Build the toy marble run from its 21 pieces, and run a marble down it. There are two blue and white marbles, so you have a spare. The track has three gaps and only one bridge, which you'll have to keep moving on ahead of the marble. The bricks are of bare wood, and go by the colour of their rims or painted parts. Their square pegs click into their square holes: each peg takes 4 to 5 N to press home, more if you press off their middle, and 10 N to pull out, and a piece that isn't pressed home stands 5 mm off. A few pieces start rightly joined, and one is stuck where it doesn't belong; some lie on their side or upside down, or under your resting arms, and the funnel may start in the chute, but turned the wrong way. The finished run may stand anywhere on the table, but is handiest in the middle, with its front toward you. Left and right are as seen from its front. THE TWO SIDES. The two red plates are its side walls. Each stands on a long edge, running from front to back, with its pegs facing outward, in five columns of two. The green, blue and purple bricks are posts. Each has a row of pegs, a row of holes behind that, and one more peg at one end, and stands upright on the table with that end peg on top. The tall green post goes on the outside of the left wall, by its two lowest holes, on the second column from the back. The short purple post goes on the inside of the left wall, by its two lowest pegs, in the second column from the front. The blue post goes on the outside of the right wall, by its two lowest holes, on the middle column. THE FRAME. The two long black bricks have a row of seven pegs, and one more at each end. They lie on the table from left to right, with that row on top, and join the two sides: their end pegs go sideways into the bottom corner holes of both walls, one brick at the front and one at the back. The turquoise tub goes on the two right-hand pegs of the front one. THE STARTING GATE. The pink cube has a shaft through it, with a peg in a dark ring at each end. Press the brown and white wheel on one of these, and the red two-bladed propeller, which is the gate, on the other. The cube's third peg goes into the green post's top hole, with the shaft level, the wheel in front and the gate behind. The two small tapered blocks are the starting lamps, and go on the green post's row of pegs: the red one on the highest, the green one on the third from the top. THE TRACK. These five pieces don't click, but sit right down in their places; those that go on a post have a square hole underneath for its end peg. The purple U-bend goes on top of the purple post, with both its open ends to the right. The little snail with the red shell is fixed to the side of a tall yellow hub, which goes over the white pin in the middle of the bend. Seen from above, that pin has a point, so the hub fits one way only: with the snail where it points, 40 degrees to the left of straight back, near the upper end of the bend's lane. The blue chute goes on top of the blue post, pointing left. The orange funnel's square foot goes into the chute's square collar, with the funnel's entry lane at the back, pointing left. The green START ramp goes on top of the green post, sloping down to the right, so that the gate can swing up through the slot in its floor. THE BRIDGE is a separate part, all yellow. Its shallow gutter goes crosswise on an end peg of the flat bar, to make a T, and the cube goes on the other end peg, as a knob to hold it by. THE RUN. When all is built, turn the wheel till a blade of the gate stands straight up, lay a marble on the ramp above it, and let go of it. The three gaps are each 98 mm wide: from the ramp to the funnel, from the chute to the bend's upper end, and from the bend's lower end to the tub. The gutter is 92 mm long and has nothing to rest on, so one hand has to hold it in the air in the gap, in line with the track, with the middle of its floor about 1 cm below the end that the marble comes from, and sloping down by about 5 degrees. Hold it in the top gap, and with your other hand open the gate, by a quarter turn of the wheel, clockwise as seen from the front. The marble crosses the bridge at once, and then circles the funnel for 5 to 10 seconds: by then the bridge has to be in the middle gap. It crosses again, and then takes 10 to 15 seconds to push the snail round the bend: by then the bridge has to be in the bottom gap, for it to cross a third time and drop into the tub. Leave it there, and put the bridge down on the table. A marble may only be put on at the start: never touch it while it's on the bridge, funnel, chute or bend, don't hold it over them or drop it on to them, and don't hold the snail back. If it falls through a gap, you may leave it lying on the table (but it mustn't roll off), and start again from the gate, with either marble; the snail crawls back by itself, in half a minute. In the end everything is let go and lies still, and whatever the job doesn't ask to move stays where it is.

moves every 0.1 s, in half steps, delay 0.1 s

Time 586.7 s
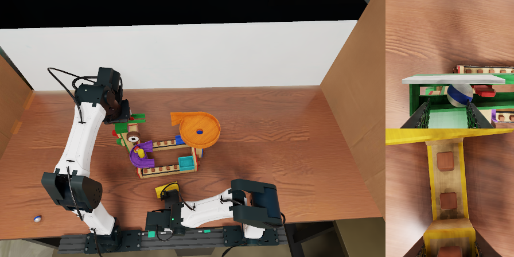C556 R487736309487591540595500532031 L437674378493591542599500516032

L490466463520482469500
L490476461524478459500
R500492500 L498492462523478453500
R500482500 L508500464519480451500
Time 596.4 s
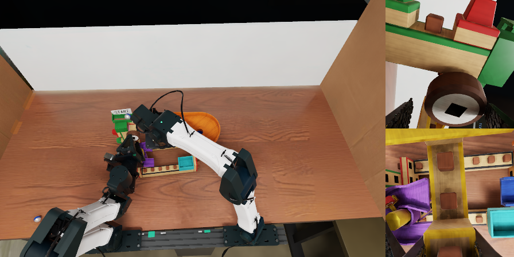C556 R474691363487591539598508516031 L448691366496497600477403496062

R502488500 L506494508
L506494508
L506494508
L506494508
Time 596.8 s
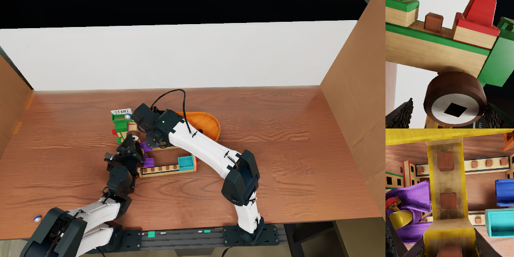C556 R474689364486590541598508515031 L448691366496497600477403496062

L506494508
L506494508
L506494508
L506494508
L504496506
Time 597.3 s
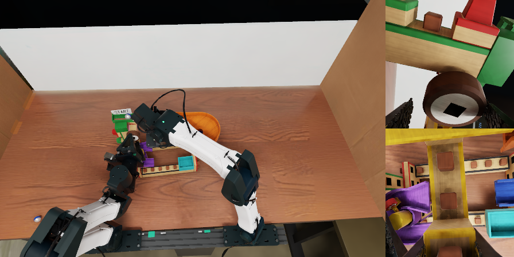C556 R474689364486590541599508515031 L448691367497497600477403496062

L502496504
hold
hold
hold
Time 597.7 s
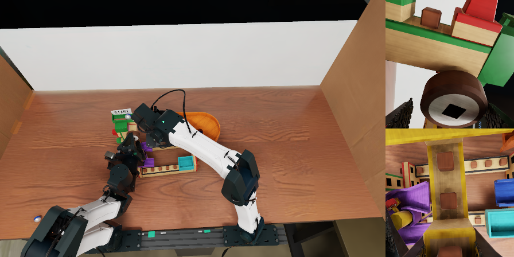C556 R474689364486590541599508514031 L449691367498497600477403496062

hold
R496500502 L498496500500502500500
R492498502500502502490 L498494498500504498500
R492498502 L498492498
R492498502 L498490500
R494500502 L500494500
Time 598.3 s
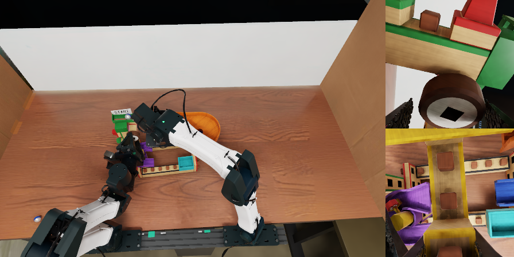C556 R474689364486590542599509514031 L448691367498497600476403497062

R494502502 L500494502
R494502502 L500496502
R494502502 L500496502
R494502502
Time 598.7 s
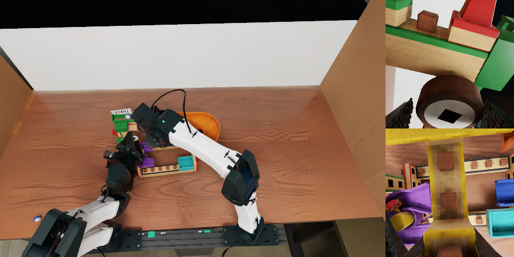C556 R474688364486590542599509513031 L448690368499497600476403497062

R494502502
R494502502
R496504500
R496508500
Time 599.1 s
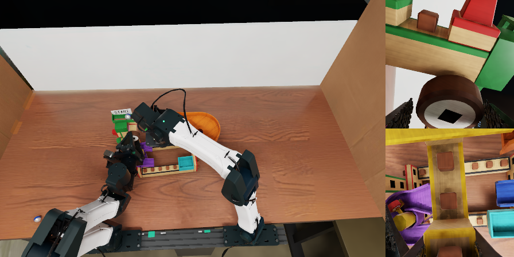C556 R474688364485589542599510513031 L448690368499497600476403497062

R496508500
R496508500
R496508500
R498506500
R498506500
R498506500
R498506500
R498506500
R496508500 L500500500502500500484
R496510500 L500500500502500500484
R496510500 L500506500498500502493
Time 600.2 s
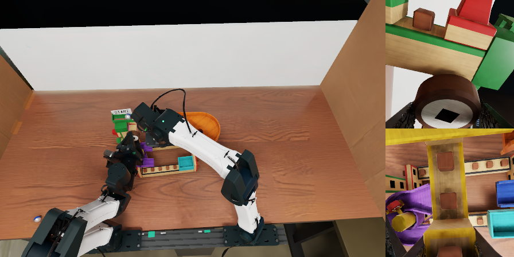C556 R474688364486590542599510513031 L448690368499496600475403496053

R498510500 L498502498498500502495
R498508500 L498502498500500502495
R498508500 L500502498500500502495
R498508500 L500502500500498502505
